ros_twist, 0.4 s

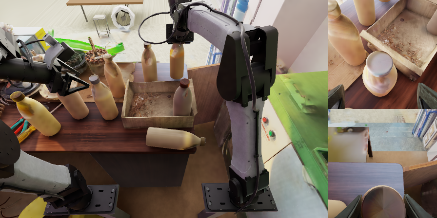R 563 -80 216, 74 1 -67, 2 -100 1, 41. L 305 252 227, 49 -59 -64, -76 -65 2, 74. Camera -97 -19 568, 62 0 -78, -1 -100 -2

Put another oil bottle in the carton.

right_twist: {linear: {x: -0.208, y: 0.009, z: 0.138}, angular: {x: 0.01, y: 0.06, z: -0.02}}
right_gripper: {position: 0.000}
left_twist: {linear: {x: 0.000, y: 0.000, z: 0.000}, angular: {x: 0.00, y: 0.00, z: 0.00}}
left_gripper: {position: 0.074}
